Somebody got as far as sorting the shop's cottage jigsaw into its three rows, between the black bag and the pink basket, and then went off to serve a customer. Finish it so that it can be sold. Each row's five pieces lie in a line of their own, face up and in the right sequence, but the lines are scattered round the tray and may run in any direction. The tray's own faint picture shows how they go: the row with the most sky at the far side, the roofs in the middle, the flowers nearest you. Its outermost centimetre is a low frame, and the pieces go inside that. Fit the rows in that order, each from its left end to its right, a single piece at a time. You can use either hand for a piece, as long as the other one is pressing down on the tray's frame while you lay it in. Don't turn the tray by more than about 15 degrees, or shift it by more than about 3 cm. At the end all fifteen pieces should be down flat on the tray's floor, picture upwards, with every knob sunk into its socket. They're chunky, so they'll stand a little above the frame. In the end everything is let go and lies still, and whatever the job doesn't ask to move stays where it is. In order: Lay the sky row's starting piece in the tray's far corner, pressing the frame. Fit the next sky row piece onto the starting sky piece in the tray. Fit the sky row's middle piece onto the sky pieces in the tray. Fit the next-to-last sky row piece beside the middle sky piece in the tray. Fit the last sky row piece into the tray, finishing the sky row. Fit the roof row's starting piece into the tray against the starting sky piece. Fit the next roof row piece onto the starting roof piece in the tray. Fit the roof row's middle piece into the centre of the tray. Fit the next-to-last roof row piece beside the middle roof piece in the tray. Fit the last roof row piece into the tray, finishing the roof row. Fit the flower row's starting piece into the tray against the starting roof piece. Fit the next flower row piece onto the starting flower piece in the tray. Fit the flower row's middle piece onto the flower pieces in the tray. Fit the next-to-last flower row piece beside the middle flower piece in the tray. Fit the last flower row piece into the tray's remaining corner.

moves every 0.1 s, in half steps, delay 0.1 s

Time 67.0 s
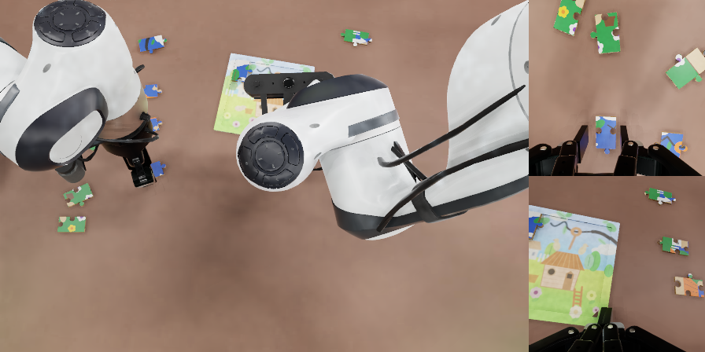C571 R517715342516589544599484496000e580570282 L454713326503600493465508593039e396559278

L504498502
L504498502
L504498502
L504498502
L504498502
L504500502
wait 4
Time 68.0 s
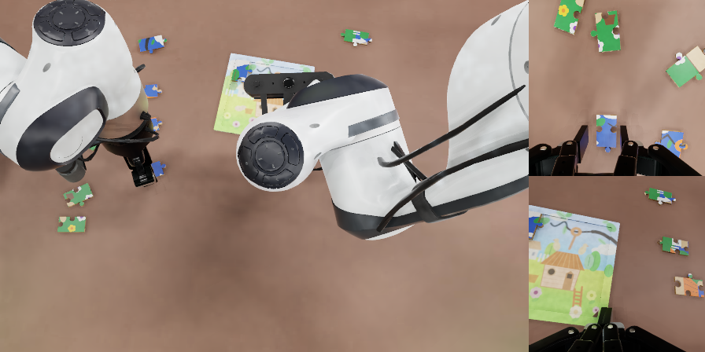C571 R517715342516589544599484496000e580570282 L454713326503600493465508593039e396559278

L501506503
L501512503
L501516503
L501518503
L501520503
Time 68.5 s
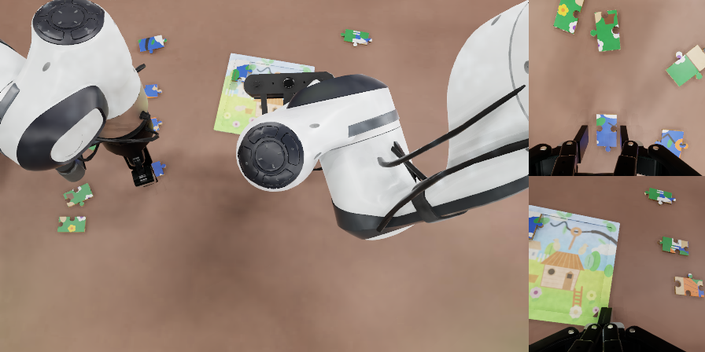C571 R517715342516589544599484496000e580570282 L454713326504600493466508594039e396559278

L501522503
L501522503
L501522503
L502520505
L502518505e520510500
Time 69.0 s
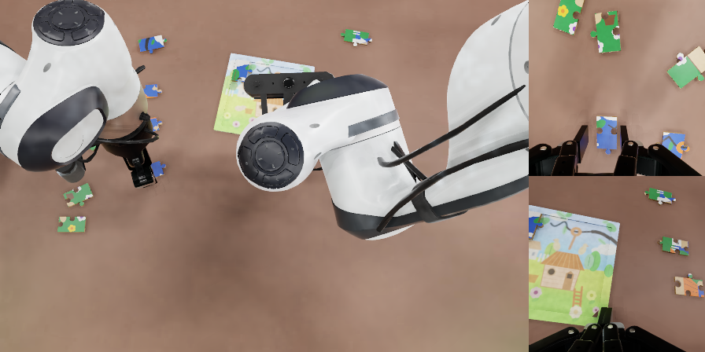C571 R517715342516589544599484496000e580570282 L454713326503600492466509593039e396559278

L504516506e520510500
L504516506
L504516506
L502518505
L501518507
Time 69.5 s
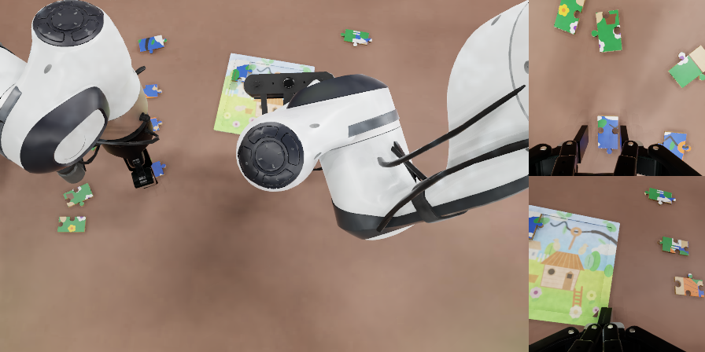C571 R517715342516589544599484496000e580570282 L454713326504600492466509593039e397559277

L501516507
L501514507
L502510505
L502510505
L503508503
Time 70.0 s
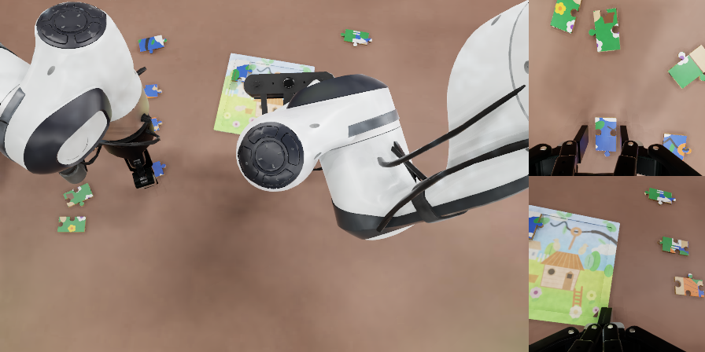C571 R517715342516589544599484496000e580570282 L454715326503600492466508593039e398560277

L503506503
L501506503
L501506503
L501506503
L501506503
L501506503
L501506503
L502504501
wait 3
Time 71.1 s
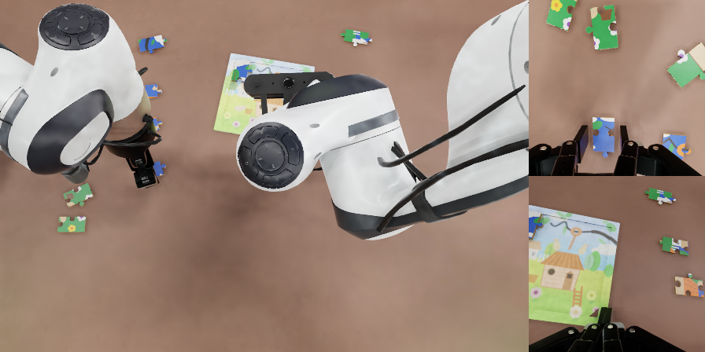C571 R517715342516589544599484496000e580570282 L454716327503600493466508594039e399561278

hold
hold
L498498499500500500476
L498498499500500500476
L498498499500500500478
L498498499500500500492
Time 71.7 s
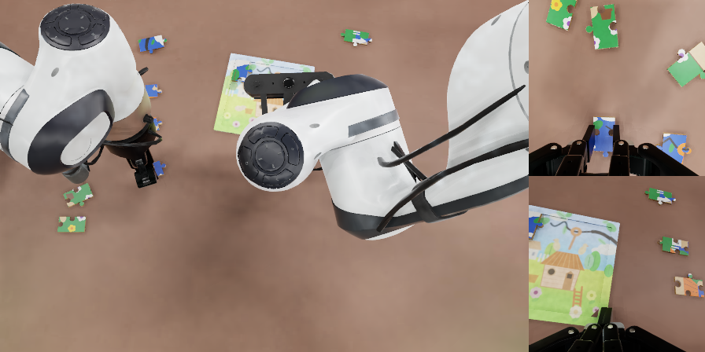C571 R517715342516589544599484496000e580570282 L454716327503600493466508594023e399561278

L498498499500500500492
L498498499500500500492
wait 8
L498496499
L498492499
L498486499
L499480497
L501472498
L501466498500502500490
L503466499500508500490
L502466501499512502490
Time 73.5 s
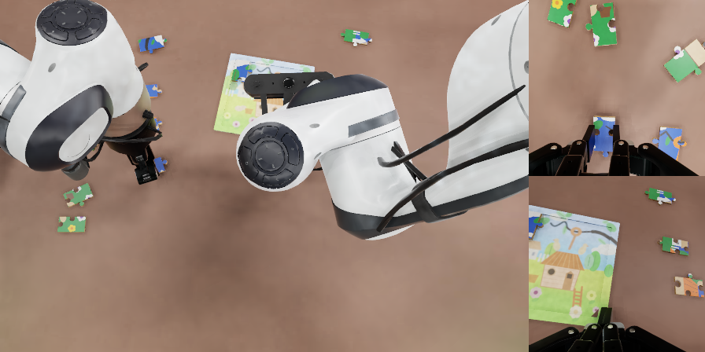C571 R517715342516589544599484496000e580570282 L455713327504600493466508594023e398560277

L504470506498520504490
L507474514500526504490
L515478525500534504490
L519482531500540504490
L524486538500546504490
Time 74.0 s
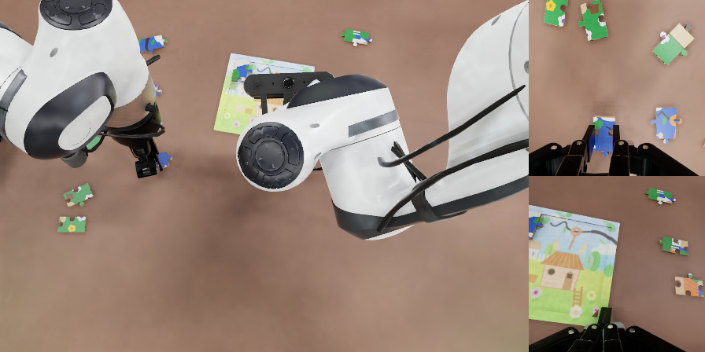C571 R517715342516589544599484496000e580570282 L458709329504600493478508597023e396559276

L527492546500550504490
L532500554500556504490
L537506559501562507490
L542512561501568507490
L549514562501570507490
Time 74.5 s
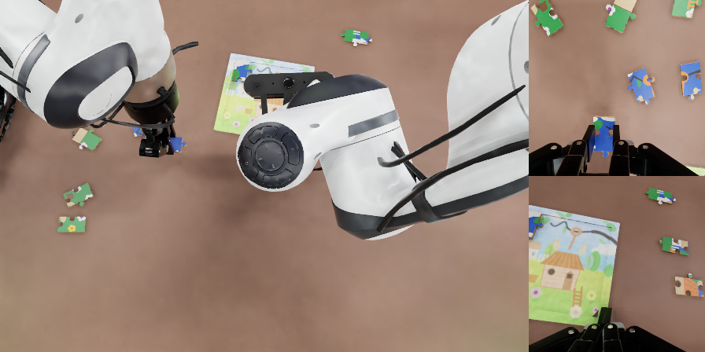C571 R517715342516589544599484496000e580570282 L464705335502600493513507599023e398561279

L551514565499574506490
L552514568499576506490
L553514571499578506490
L554514573501578507490
L554516573502578505490
